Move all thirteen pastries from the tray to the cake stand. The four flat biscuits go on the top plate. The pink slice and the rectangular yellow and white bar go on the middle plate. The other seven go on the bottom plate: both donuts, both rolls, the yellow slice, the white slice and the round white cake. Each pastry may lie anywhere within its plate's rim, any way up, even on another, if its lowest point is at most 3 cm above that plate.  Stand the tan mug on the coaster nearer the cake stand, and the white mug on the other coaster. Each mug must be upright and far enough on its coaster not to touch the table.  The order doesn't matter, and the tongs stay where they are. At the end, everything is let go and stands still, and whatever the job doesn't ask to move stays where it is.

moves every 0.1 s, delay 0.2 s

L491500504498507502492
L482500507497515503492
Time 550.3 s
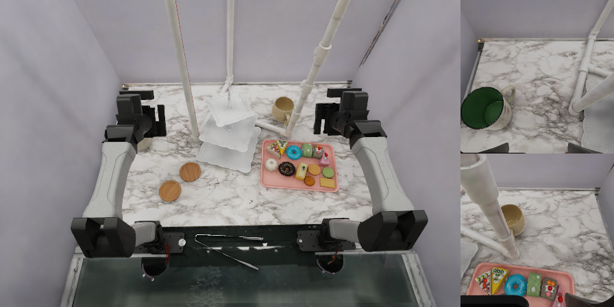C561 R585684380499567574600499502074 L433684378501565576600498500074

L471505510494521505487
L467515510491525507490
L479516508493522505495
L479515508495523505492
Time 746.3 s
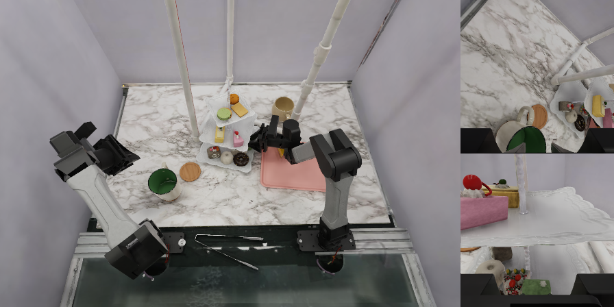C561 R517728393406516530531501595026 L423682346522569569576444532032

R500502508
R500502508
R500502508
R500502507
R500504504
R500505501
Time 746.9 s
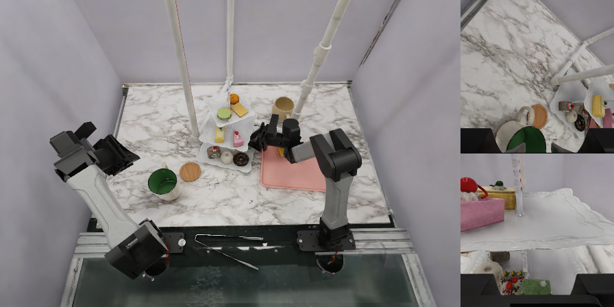C561 R517727394406516532532500595026 L423682346522569569576444532032

R500504500
R500502500
hold
hold
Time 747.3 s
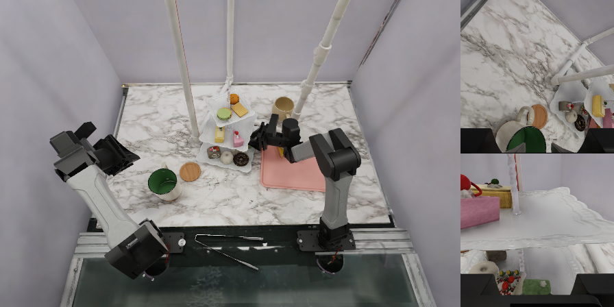C561 R517728395407516532533500594026 L423682346522569569576444532032

hold
R500501500500500500522
R500501500500500500522
R505492498502500501513
R511483497504501501500
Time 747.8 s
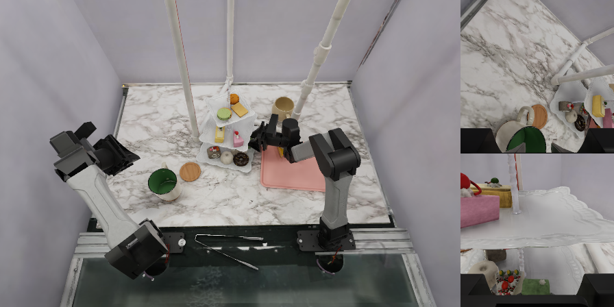C561 R517728395407516532533500594042 L423682346522569569576444532032

R516478493504500501500
R519473488505498501500
R529467486505497501500
R535465483505497501500
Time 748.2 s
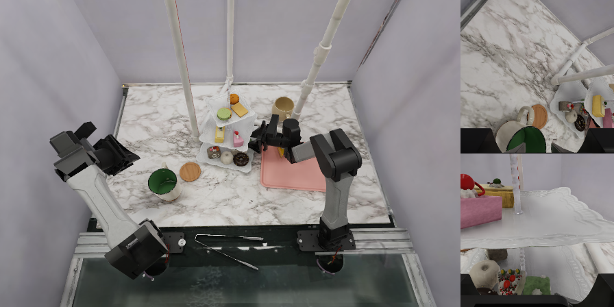C561 R518727394407516533533499594047 L423682346522569569576444532032

R541473481505498500500
R543482480504499499500
R541491480503500498500
R541495480503500498511
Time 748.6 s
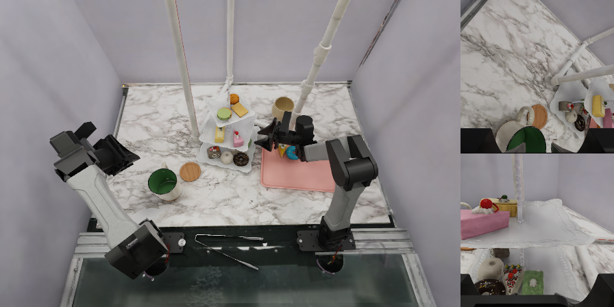C561 R529719392407517534534497594047 L423682346522569569576444532032

R542495481504501497511
R542494482505501497505
R542494483506501497515
R542495483507501497517
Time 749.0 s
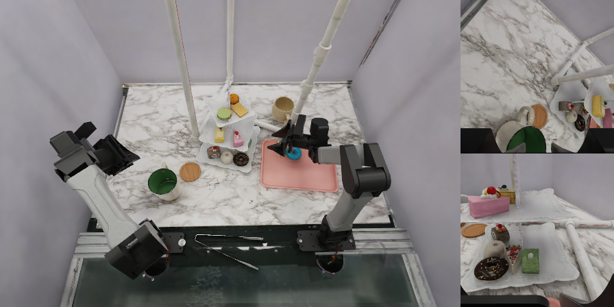C561 R543720388410522537538498593058 L423682346522569569576444532032

R540495483507501497508
R540493487509501496500
R541490492510502496500
R541487497512502495500
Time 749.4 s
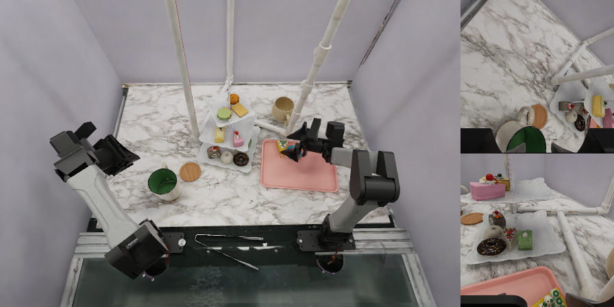C561 R557722384413526541542498591075 L423682346522569569576444532032

R541489498511502496500
R539491497509502496500
R536495496508502497500
R524495500509500497500
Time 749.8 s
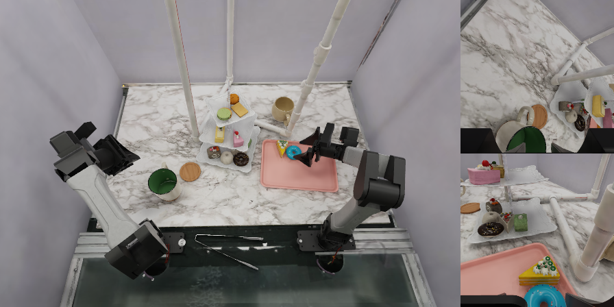C561 R570724380416531545547500588075 L423682346522569569576444532032

R519498499506501498500
R516501496502502499500
R517502494499503500500
R513500498
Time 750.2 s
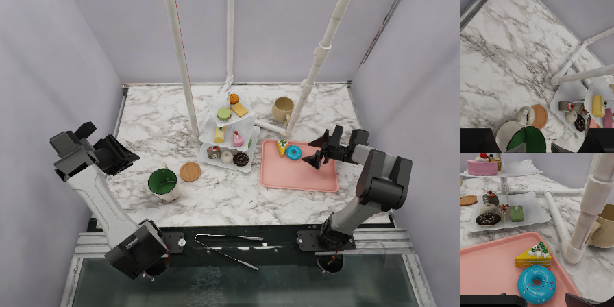C561 R578725378418533547549498587075 L423682346522569569576444532032

R506500503
R501501505
R498503504
R495506499497501502500
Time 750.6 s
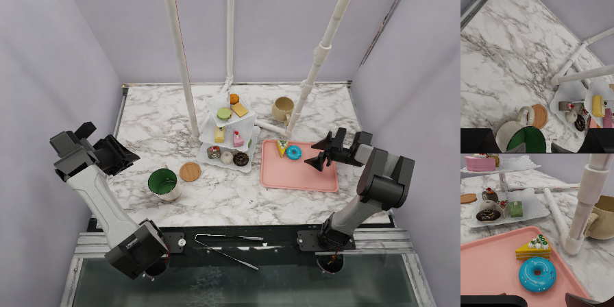C561 R581726377419534548550498587075 L423682346522569569576444532032

R491508496495500503500
R490510495495500502500
R491508496496501502500
R493507493496501502500
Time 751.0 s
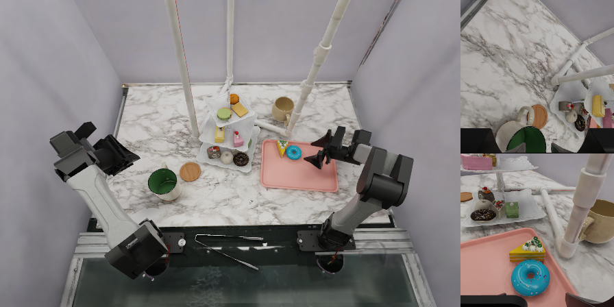C561 R580727380419533548550495587075 L423682346522569569576444532032

R495507491495501503500
R496507491495501502500
R497506491496501502500
R497506492496501502500
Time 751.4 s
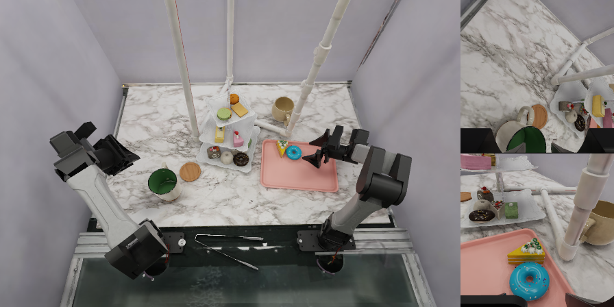C561 R579727381419533548549495587075 L423682346522569569576444532032

R497505492497501502500
R498504493
R499502496
hold
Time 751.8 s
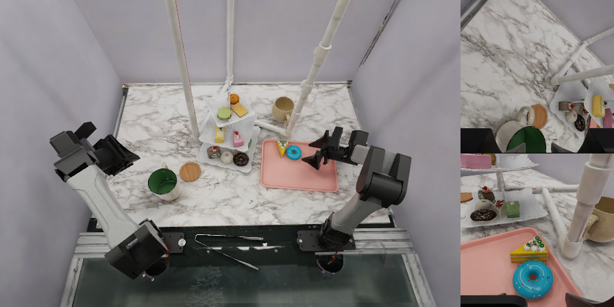C561 R578728379419533548550498587075 L423682346522569569576444532032

R500498501
R500498500
hold
R500498500
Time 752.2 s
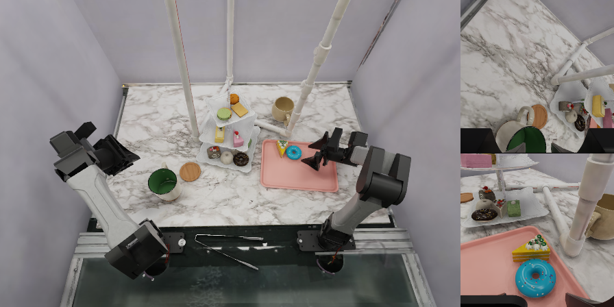C561 R578729379419533548550499586075 L423682346522569569576444532032

R500497501
R500497501
R500497501
R501497501
R501497501
R492502509500498499500
R485506516500497499500
R482509518498497500500
R485516511494499501500
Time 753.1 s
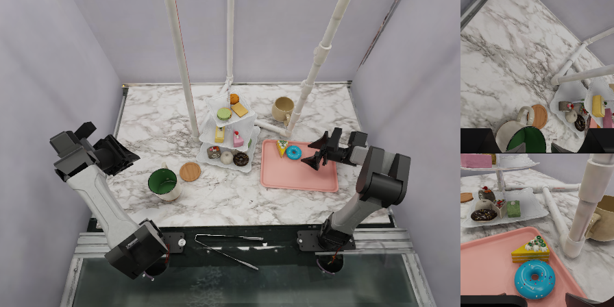C561 R577729380418533548549496587075 L423682346522569569576444532032

R489518508494501500500
R491517506496501500500
R491519501494501501500
R491522496492501501500
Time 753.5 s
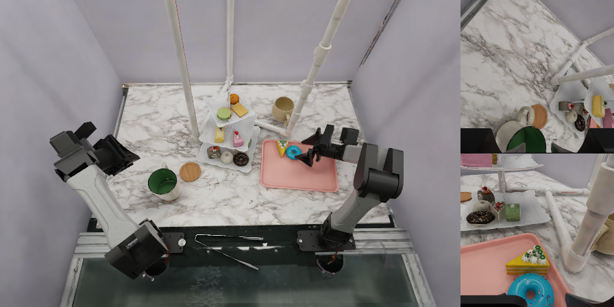C561 R572730385417532546546494588075 L423682346522569569576444532032

R491522495492501501500
R492520496494501500500
R492520497494501500500
R493519496494501500500
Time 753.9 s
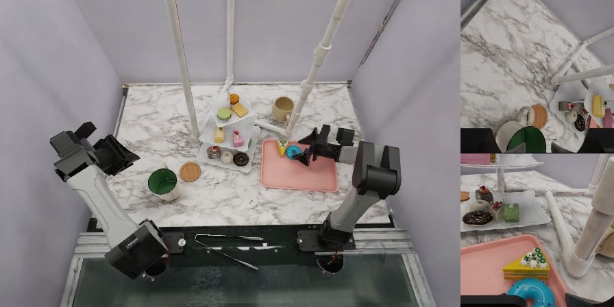C561 R569732386417531546546494588075 L423682346522569569576444532032

R495517496494501500500
R497516495494501500500
R499514496494500500500
R499514496495500500500
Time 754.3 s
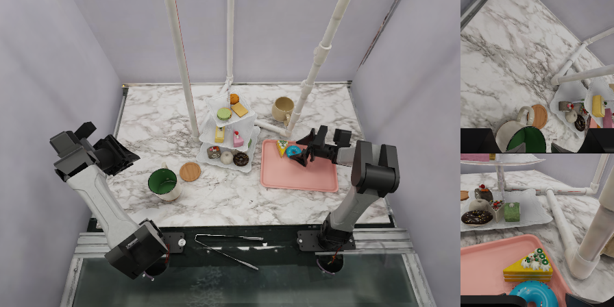C561 R568733386417531546547494588075 L423682346522569569576444532032

R499513497495500500500
R499512498496500500500
R499509499
R499505500
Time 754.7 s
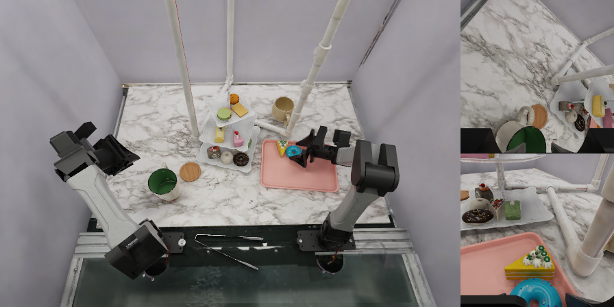C561 R567735385417532545547497588075 L423682346522569569576444532032

hold
hold
hold
hold
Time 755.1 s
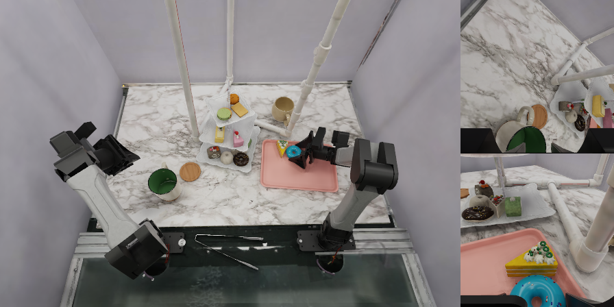C561 R567737384417533544547499588075 L423682346522569569576444532032

hold
R501499502500500500495
R501499502500500500495
R506484510506501499490
R511469519512501498490
R511463516512500498490
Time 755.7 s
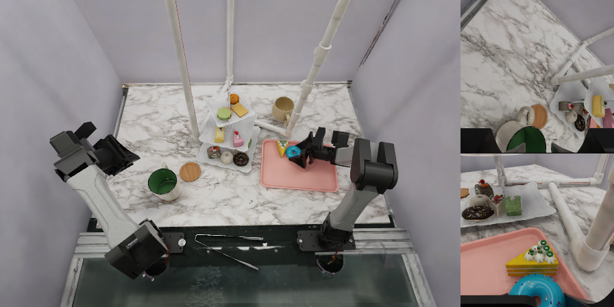C561 R567737384417534544547500588066 L423682346522569569576444532032

R510458511512499498490
R510453501507501499495
R510450494503502500490
R498464489500506501495
